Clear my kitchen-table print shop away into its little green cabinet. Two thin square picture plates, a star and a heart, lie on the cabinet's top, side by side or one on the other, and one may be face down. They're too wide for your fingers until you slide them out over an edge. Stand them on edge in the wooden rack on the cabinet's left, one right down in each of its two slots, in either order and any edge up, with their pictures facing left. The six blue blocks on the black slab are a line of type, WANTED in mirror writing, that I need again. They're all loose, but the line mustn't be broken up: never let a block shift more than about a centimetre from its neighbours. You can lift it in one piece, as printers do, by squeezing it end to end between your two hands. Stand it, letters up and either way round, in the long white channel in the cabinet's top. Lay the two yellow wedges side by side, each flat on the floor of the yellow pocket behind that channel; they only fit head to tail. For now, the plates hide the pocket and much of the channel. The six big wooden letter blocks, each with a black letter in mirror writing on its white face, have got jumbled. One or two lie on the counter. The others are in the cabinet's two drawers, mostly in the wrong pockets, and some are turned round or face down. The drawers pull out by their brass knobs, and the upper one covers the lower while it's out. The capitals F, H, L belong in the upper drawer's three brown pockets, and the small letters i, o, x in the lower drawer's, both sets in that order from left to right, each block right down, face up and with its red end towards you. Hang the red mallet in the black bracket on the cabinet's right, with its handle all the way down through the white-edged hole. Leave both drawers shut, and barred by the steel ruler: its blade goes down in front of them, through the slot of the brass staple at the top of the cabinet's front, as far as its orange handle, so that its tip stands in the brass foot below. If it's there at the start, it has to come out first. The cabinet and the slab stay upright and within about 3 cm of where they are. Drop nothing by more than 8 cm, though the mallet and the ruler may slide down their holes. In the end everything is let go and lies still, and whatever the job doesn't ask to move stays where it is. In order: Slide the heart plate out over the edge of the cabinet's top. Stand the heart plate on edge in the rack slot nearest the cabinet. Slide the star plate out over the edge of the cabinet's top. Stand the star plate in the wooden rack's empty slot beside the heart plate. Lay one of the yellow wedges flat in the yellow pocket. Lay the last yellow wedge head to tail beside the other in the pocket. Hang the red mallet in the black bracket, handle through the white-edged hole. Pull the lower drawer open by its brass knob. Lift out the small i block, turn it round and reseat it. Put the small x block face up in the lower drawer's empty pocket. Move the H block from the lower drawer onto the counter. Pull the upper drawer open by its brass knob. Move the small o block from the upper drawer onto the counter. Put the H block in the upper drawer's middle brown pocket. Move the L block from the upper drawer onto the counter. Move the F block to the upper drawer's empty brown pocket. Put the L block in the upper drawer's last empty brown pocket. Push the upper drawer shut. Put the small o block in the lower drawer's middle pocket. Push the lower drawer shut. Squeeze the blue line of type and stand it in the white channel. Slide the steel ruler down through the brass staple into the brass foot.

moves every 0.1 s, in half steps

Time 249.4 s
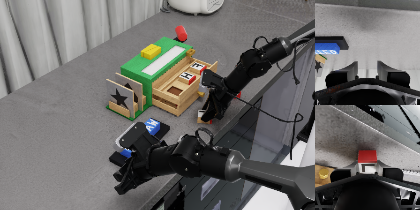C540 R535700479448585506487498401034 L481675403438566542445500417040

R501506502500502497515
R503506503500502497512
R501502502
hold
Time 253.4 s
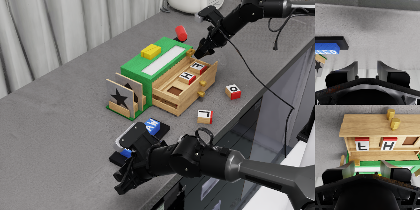C540 R534670521449581530445496417052 L481675403438566542445500417040

R502524512496502493500
R502522512498502494500
R502522512498502494500
R501518510498502494500
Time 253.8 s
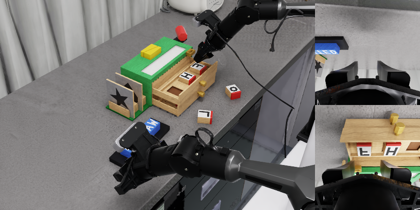C540 R535674522453584529444497418052 L481675403438566542445500417040

R502518509
R502516509499502496500
R502514509497502497500
R502514512497502497500
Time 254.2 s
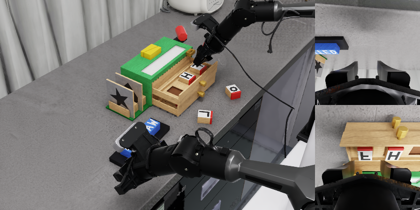C540 R535677522456585529443498418052 L481675403438566542445500417040

R502508509
R502502506
R501498504
R503496503
R503496503
R503496503
